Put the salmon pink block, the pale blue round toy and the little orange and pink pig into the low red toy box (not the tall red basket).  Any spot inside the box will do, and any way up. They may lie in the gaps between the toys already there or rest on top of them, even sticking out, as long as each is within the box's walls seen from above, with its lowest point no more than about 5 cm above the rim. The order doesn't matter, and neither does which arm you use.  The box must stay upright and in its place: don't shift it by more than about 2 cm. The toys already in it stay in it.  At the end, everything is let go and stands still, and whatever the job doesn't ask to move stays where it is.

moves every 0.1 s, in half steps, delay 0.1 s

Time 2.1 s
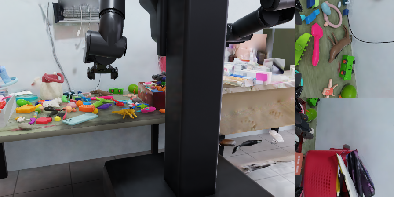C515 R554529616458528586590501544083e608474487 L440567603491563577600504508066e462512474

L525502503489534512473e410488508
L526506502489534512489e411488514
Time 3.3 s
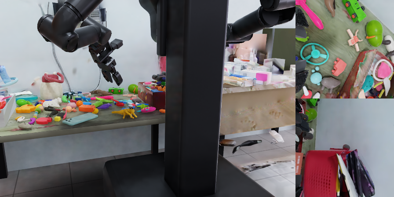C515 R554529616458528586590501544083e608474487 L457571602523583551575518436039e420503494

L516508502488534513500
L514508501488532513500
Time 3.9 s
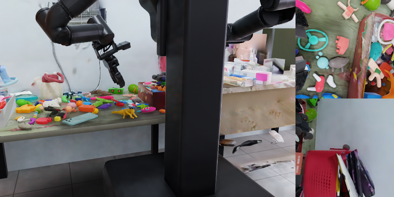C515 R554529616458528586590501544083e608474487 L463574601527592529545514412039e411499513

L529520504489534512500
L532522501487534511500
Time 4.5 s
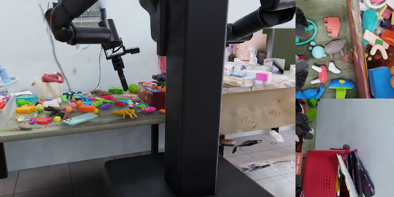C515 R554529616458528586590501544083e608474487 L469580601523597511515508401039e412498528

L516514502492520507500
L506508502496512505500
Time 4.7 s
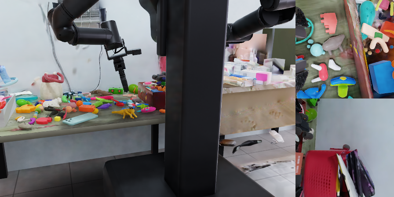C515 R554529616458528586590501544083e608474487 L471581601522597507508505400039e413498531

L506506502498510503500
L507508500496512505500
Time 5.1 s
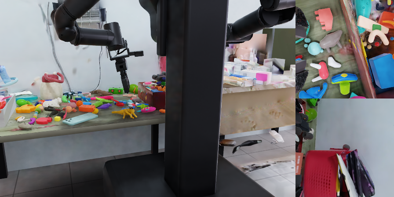C515 R554529616458528586590501544083e608474487 L473583600520598502500502400039e414498535

L508508503496512505500
L503504502499506502500
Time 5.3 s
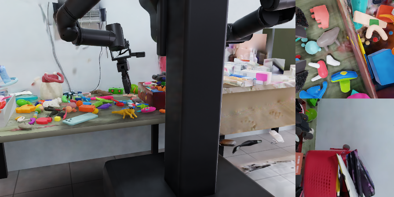C515 R554529616458528586590501544083e608474487 L474584601518598499495500400039e415498537

hold
hold
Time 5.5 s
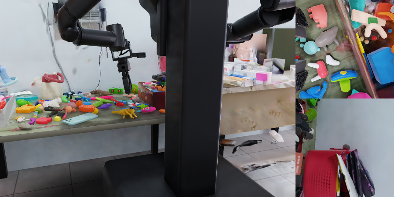C515 R554529616458528586590501544083e608474487 L474584601518598499494500400039e416498538

hold
hold
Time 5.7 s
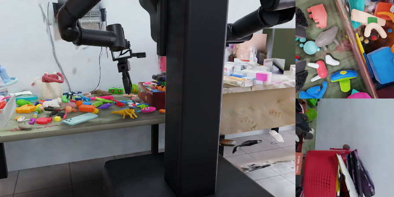C515 R554529616458528586590501544083e608474487 L474584601518598499494500400039e416498538

L498524503
L498542503
L501544498
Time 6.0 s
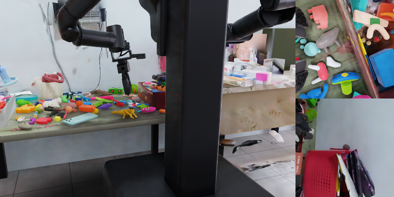C515 R554529616458528586590501544083e608474487 L473588602518598500494501400039e417499538

L504526495
L504522495
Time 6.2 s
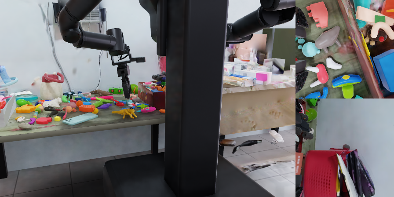C515 R554529616458528586590501544083e608474487 L473591601518598499494500400039e417500538

L504522498
L504524498
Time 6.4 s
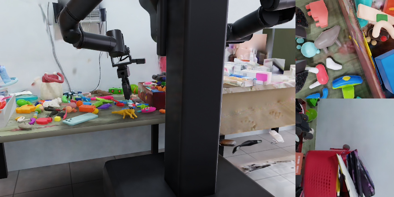C515 R554529616458528586590501544083e608474487 L473593601518598499494501400039e418501538

L504520498
L504516498
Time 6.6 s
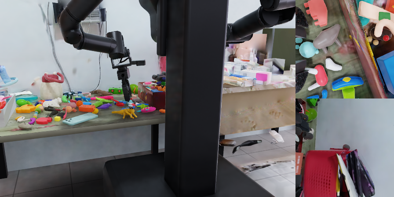C515 R554529616458528586590501544083e608474487 L473595602518598499494500400039e419501538

L504516498
L504516498
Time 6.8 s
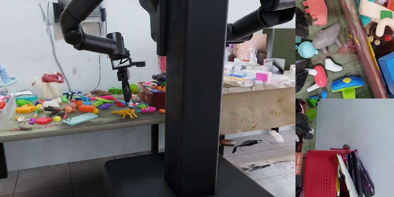C515 R554529616458528586590501544083e608474487 L473596602518598499494501400039e419502538

L502516497
L504510498
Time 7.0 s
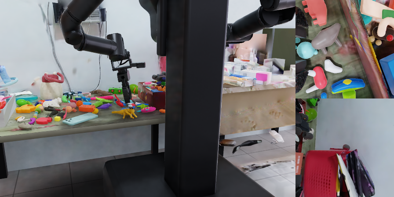C515 R554529616458528586590501544083e608474487 L473598602518598499494500400039e420502538

L504506498
L504502498
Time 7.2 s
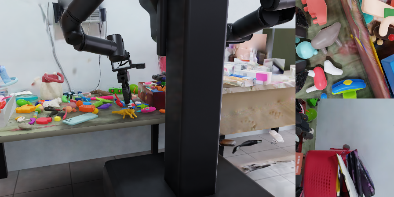C515 R554529616458528586590501544083e608474487 L473598602518598499494500400039e420502538

L504502498
L504502498
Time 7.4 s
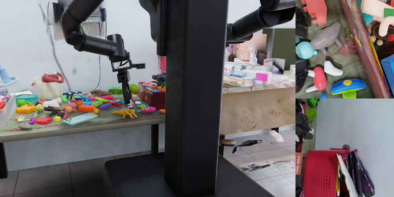C515 R554529616458528586590501544083e608474487 L473598602518598499494500400039e420502538

L504502498
L502502497
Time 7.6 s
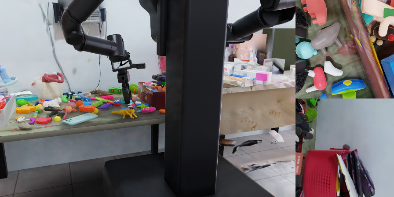C515 R554529616458528586590501544083e608474487 L473598602518598499494500400039e420502538

L502502497
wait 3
L504500498500500500476
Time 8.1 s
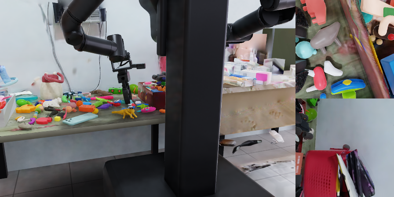C515 R554529616458528586590501544083e608474487 L474598602518598499494500400039e420502538

L506500499500500500476
L504500501500500500482
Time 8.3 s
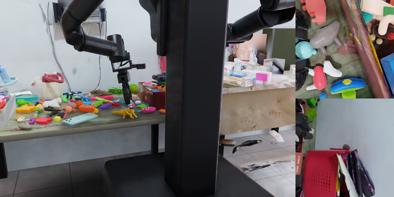C515 R554529616458528586590501544083e608474487 L474598601518598499494500400031e420503538

L503500500500500500484
L500500500500500500484
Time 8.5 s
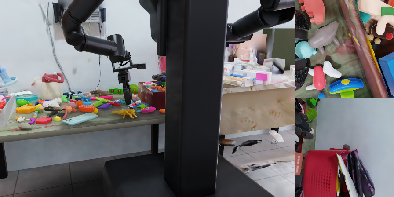C515 R554529616458528586590501544083e608474487 L474598601518598499494500400031e420503538

L500500500500500500484
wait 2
L498494499
L495490496
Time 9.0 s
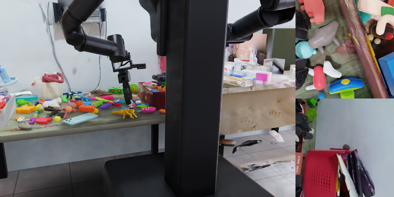C515 R554529616458528586590501544083e608474487 L474598601518598499494500400032e420502538

L500448500
L506408502
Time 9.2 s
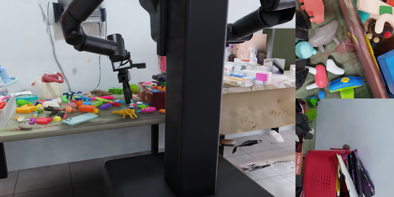C515 R554529616458528586590501544083e608474487 L474595600518598498494499400032e419501538

L530392517504492498490
L543398519504484495490
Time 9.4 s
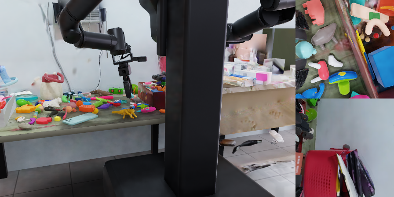C515 R554529616458528586590501544083e608474487 L476584601518598499497499400032e418500538

L567408519503482492490
L578414522504482491490
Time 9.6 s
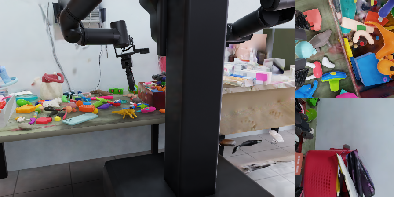C515 R554529616458528586590501544083e608474487 L482575602520598501504500400032e420500541

L580446519503480490490
L575474520503478490490
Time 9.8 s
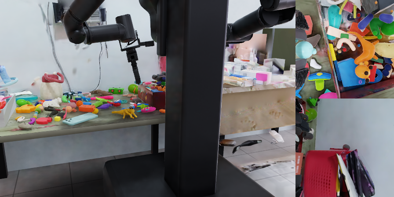C515 R554529616458528586590501544083e608474487 L490568604524597503511501401031e424502545

L570490516500478490490
L559506514501480491490
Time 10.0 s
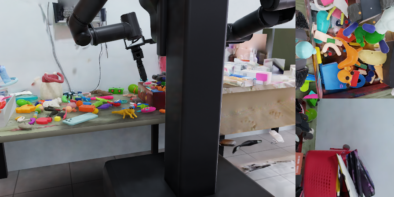C515 R554529616458528586590501544083e608474487 L499568606527596506520501402031e430505547

L546518511502484494490
L530518502498490496490
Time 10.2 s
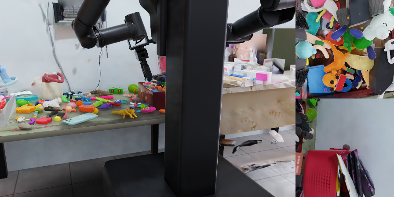C515 R554529616458528586590501544083e608474487 L503569607529596508524501403031e433507548

L515520503
L506522505e519520481
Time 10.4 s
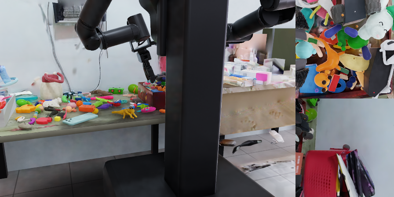C515 R554529616458528586590501544083e608474487 L504572608529595508526500403031e437510547

L504524501500498500490e518520479
L506520499
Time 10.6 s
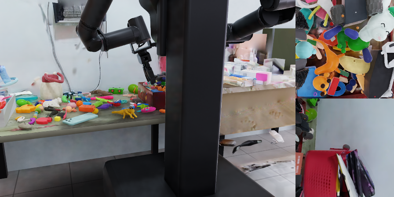C515 R554529616458528586590501544083e608474487 L505573608529595508526500404031e438511545

L502516501501496498490
L503512502
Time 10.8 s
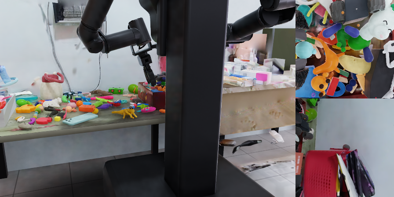C515 R554529616458528586590501544083e608474487 L505575608529595509528501404031e439512544

L504514501
L504514501
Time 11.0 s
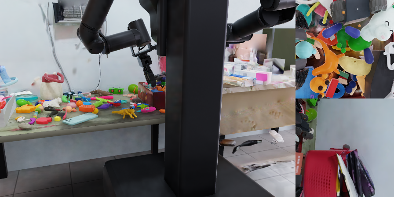C515 R554529616458528586590501544083e608474487 L506577608529595509528501404031e439513543

L502510501
hold
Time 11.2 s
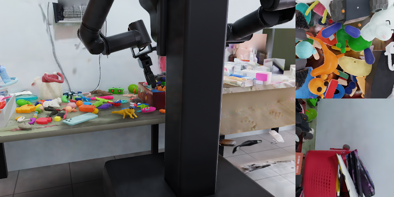C515 R554529616458528586590501544083e608474487 L506578608529595509528501404031e440513543

hold
hold
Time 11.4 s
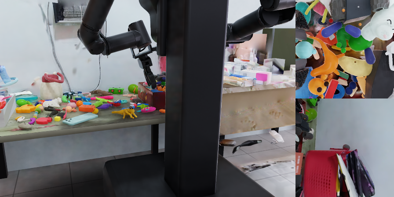C515 R554529616458528586590501544083e608474487 L506578608529595509528501404031e440513543

hold
L502500501498500499514
L500500500498500499511
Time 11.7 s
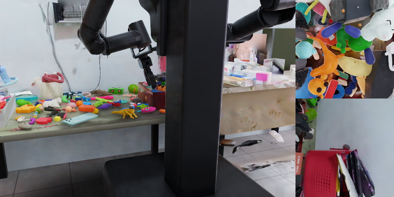C515 R554529616458528586590501544083e608474487 L506578608530595509528500404032e440513543

L500498500500500500508
hold
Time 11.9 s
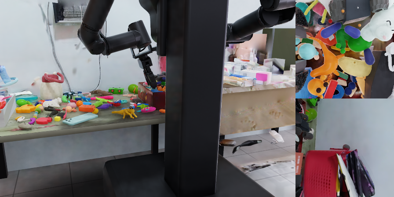C515 R554529616458528586590501544083e608474487 L506578608530595509528500404040e440513543

hold
hold
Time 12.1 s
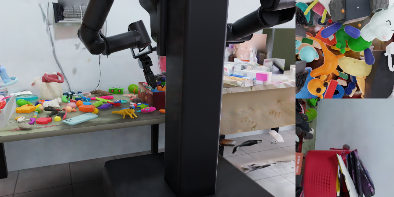C515 R554529616458528586590501544083e608474487 L506578608530595509528500404040e440513543

hold
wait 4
L494466498502500497489
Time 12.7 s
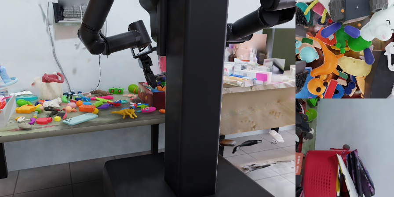C515 R554529616458528586590501544083e608474487 L506578608530595509528500404040e439513543

L488432496504500495489
L490438490505500496492
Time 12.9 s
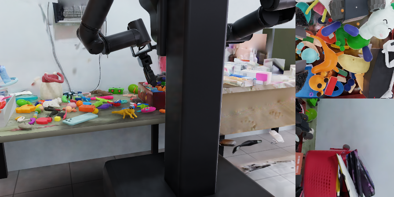C515 R554529616458528586590501544083e608474487 L505571607532594509528500404033e437512543

L497462480505500496500
L507484450504502495500
